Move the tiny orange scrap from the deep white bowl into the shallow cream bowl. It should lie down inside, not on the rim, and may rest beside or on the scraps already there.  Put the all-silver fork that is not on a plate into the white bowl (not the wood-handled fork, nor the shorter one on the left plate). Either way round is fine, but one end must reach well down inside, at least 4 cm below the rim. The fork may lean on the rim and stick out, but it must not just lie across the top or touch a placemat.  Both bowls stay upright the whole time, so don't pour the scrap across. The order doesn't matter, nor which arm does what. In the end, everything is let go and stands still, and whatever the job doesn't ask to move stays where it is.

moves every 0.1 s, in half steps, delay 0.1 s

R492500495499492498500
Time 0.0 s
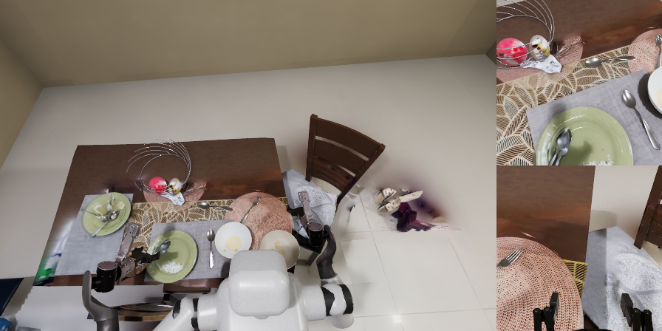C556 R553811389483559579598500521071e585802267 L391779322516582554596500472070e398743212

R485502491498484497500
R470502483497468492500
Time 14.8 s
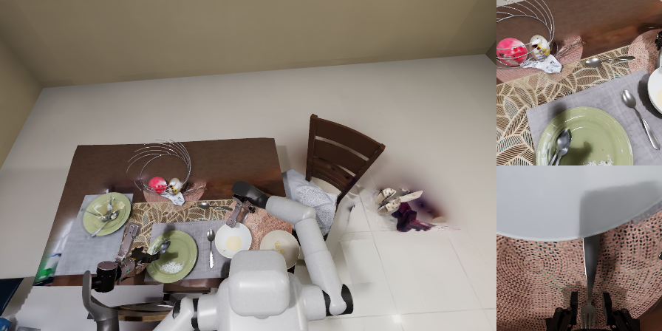C556 R492838394507599512416500554028e544739342 L391779322516582554596500472070e398743212

R498516501
R498516501
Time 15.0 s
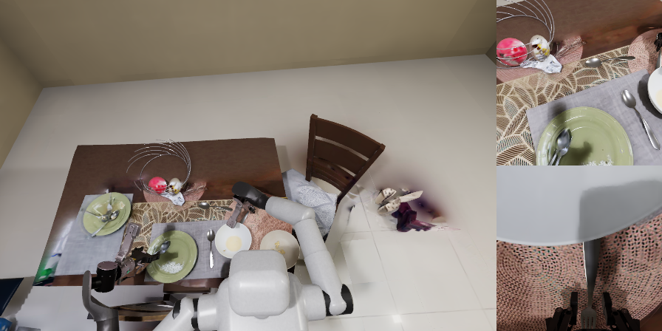C556 R492840394508599512416500554028e544740342 L391779322516582554596500472070e398743212

R501518502
R501518502
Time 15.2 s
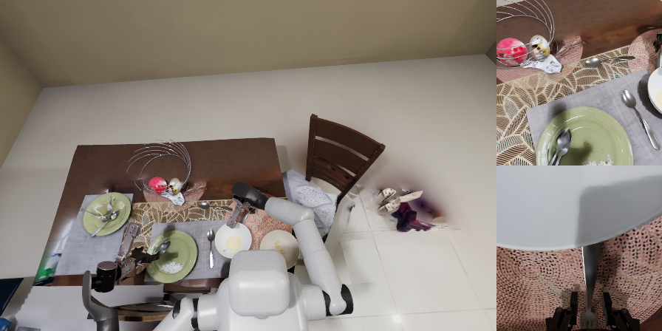C556 R491841394508599512416500554028e543742342 L391779322516582554596500472070e398743212

R501516502
R501516502
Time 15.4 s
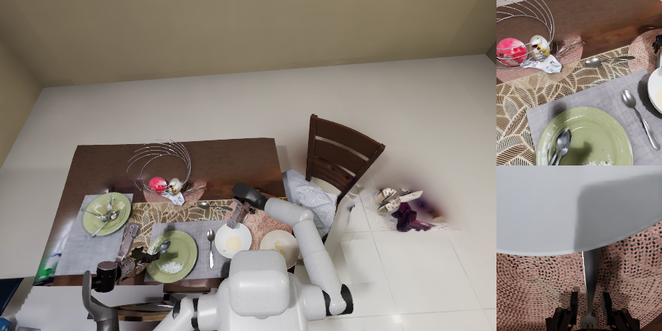C556 R492843394508599512416500554028e542743341 L391779322516582554596500472070e398743212

R500514500
R500512500
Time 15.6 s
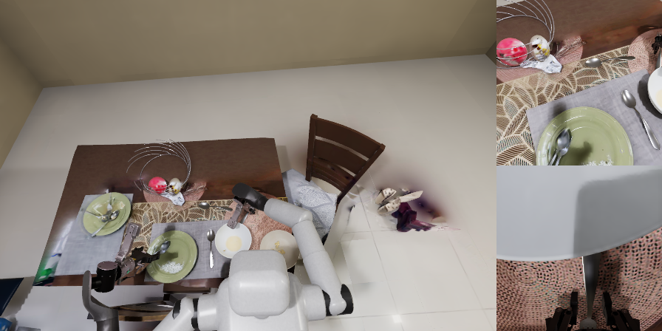C556 R492844395508599512416500554028e542744341 L391779322516582554596500472070e398743212

R500506500500500500472e503516498
R502504499500500500472e504514500
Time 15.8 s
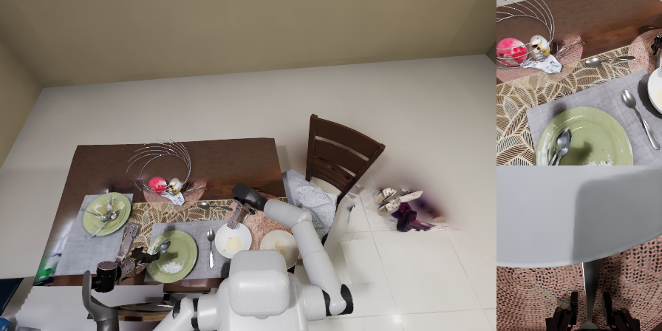C556 R492845395508599513416500554023e542745341 L391779322516582554596500472070e398743212

R498496497498502501484
R501486497500500500495
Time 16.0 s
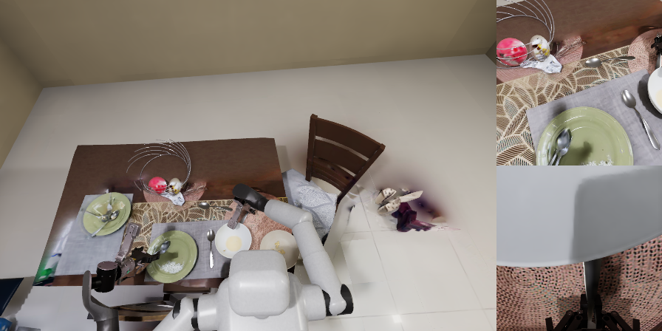C556 R492845395508599513416500554007e542746341 L391779322516582554596500472070e398743212

R499488498500500500495
R499492503500500500495
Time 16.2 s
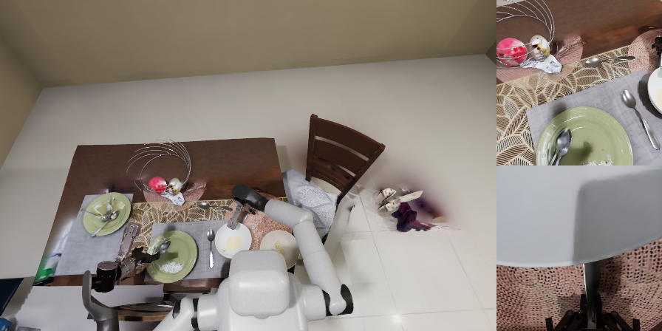C556 R492844394508599513416500554007e543745341 L391779322516582554596500472070e398743212

hold
hold
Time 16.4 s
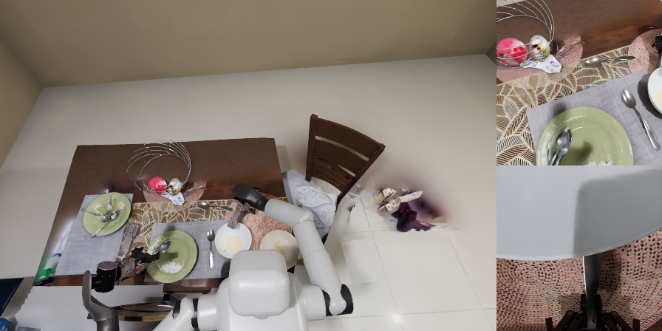C556 R492844395508599513416500554007e543745341 L391779322516582554596500472070e398743212

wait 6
R500486500
R501472502
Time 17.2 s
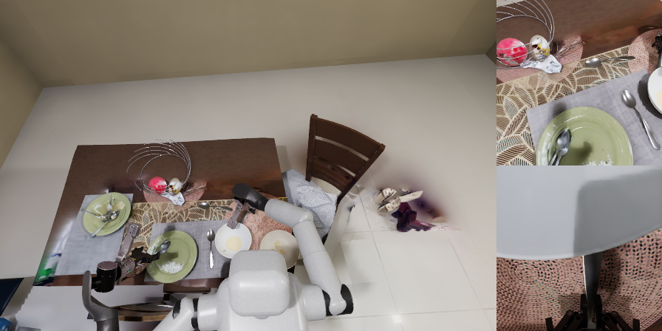C556 R492843394508599512416500554007e543745341 L391779322516582554596500472070e398743212

R503444505
R505422508
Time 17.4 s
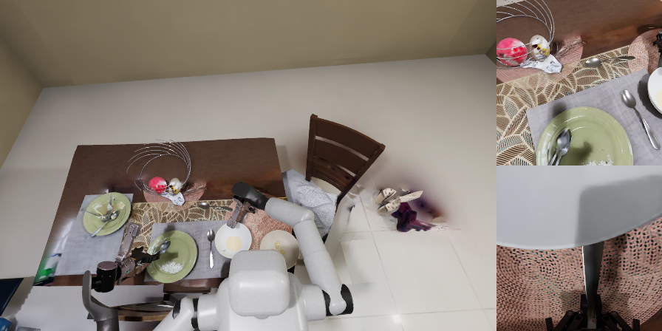C556 R492840394508599512416500553007e544742342 L391779322516582554596500472070e398743212

R502398506503498501495
R498388501506494501495
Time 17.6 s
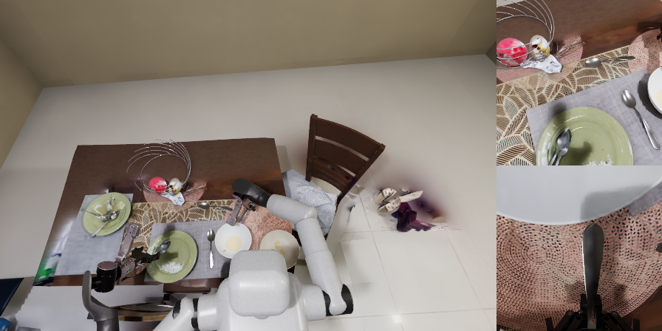C556 R492831394508599512415501553007e547737343 L391779322516582554596500472070e398743212

R479404475514474500495
R466426450522456500495
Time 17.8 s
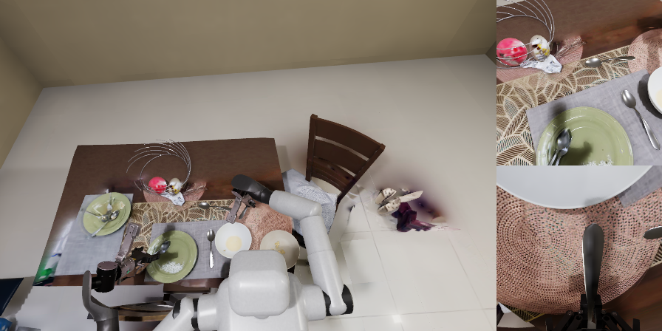C556 R491820393507599515413499549007e550729343 L391779322516582554596500472070e398743212

R460452433525446498495
R462466437528444496495
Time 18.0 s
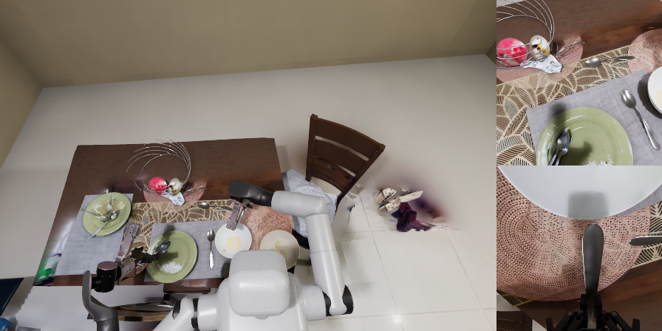C556 R487814388504597525406495533007e553722343 L391779322516582554596500472070e398743212

R464480433528442496495
R464484433527442497495
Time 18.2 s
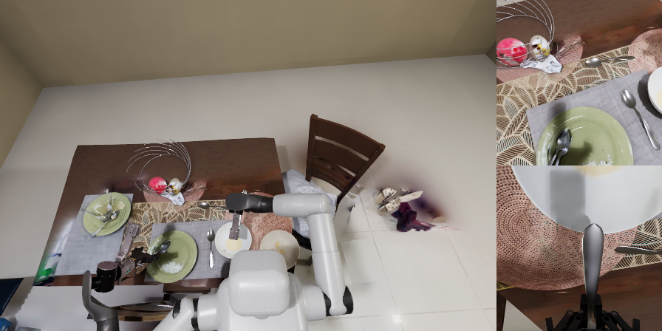C556 R482811381498594535401494512007e554717342 L391779322516582554596500472070e398743212

R465492434527444497495
R464500435527446497495
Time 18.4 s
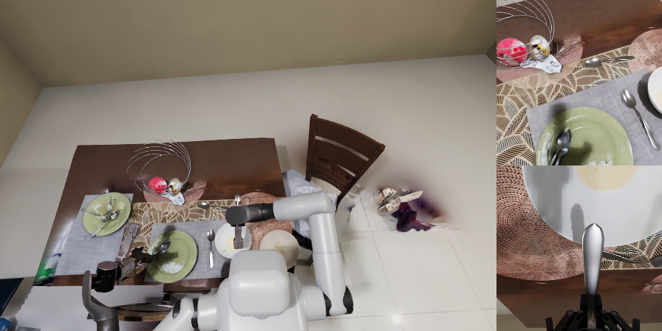C556 R478809375490590543401494490007e555713341 L391779322516582554596500472070e398743212

R470520441519456497495
R475532450515466498495e490528506
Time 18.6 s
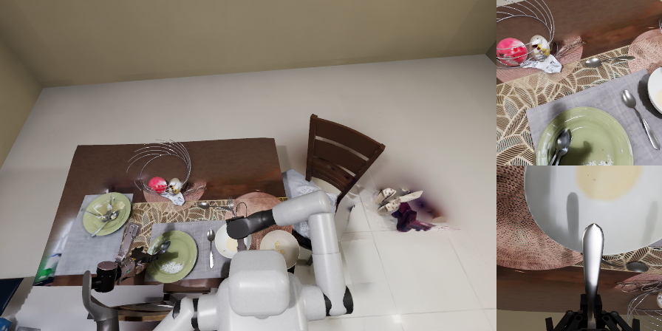C556 R474810368482585549404497471007e553711341 L391779322516582554596500472070e398743212

R482552461509480499495e490556514
R485572462500490500495
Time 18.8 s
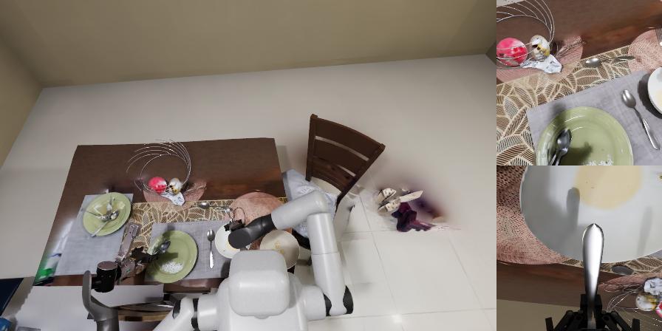C556 R472813365478582552408500461007e552714341 L391779322516582554596500472070e398743212

R492574472502494499495
R492570479e487568509
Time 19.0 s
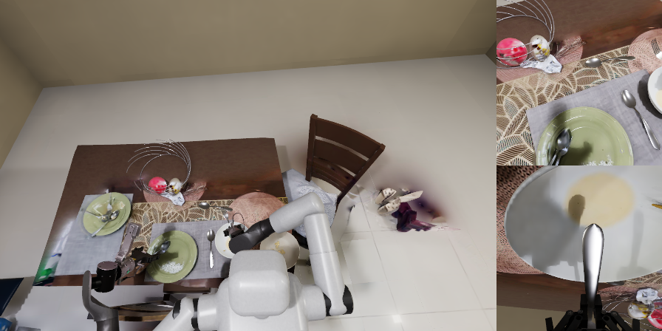C556 R470820361476582552409500458007e550720342 L391779322516582554596500472070e398743212

R496556486e501570509
R500548488
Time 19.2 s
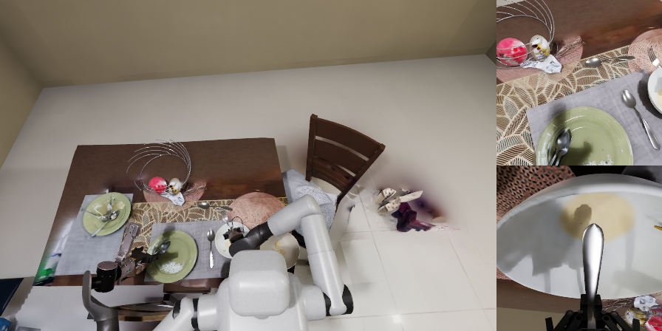C556 R469826360476581553410501457007e548725343 L391779322516582554596500472070e398743212

R500530496
R501522497
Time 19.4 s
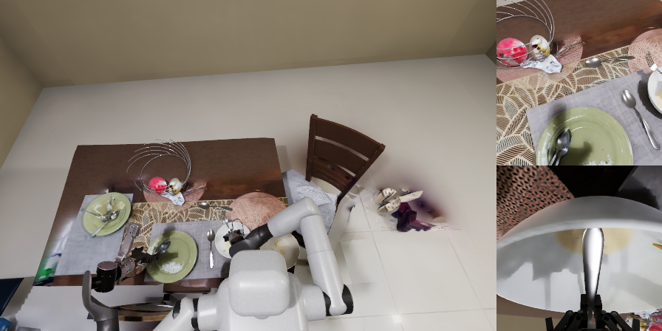C556 R469830359476582552410500457007e548730343 L391779322516582554596500472070e398743212

R500510500500498500525e514528503
R502506499500498500525e517524504
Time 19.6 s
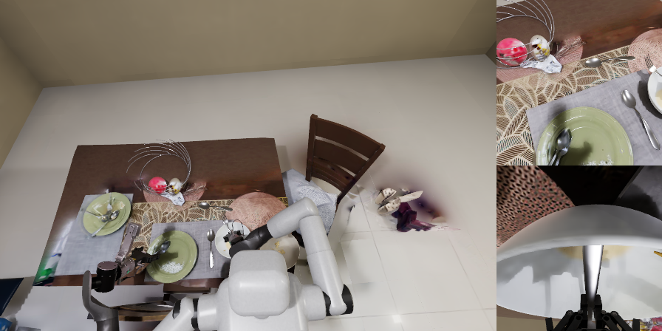C556 R469831359476582552410501457009e548731343 L391779322516582554596500472070e398743212

R503504498498502501519
R502502499500500500505
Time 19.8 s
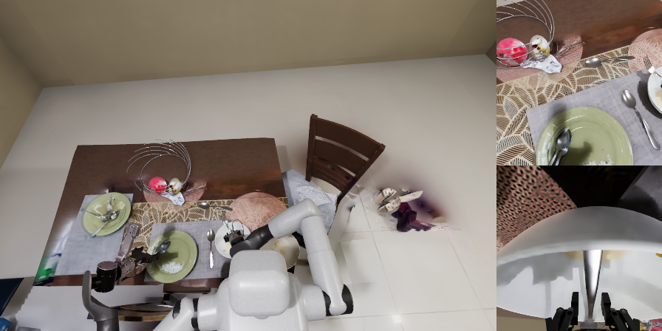C556 R469831359476582552410501457028e549733343 L391779322516582554596500472070e398743212

hold
hold
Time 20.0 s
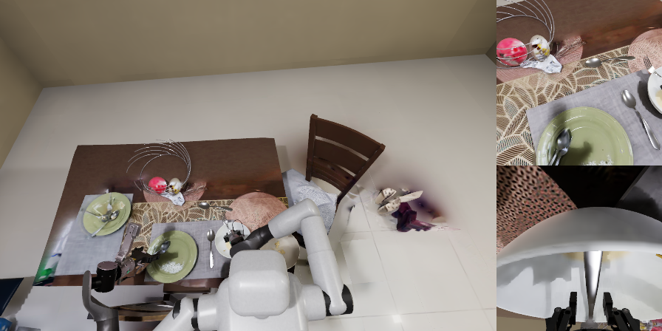C556 R469832359476582552410501457030e549733343 L391779322516582554596500472070e398743212

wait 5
R500488500
R500474500
R503444493
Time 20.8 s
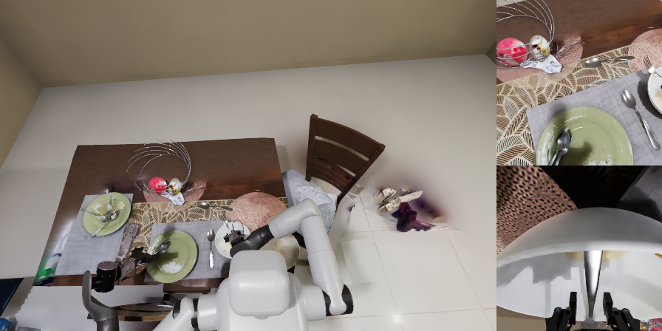C556 R469830359476582552410501457030e550733344 L391779322516582554596500472070e398743212

R505420485e528466503
R508414476e529460501
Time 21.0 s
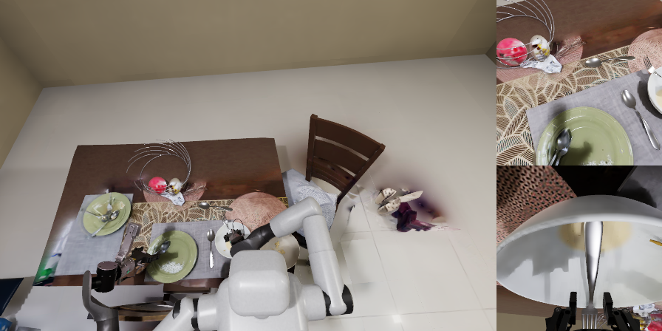C556 R470824358476582552410501457030e552730344 L391779322516582554596500472070e398743212

R512420466
R511440472
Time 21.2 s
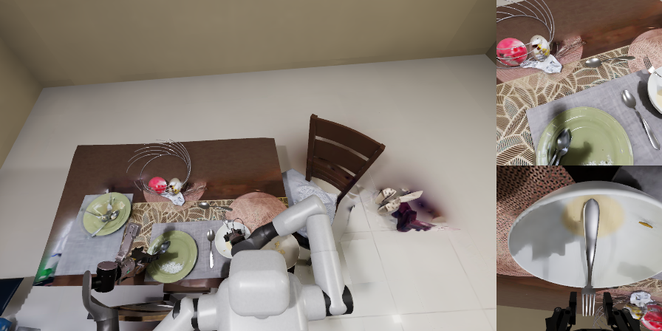C556 R472816355476582551410501457030e554726344 L391779322516582554596500472070e398743212

R505458482
R505480492e500472496
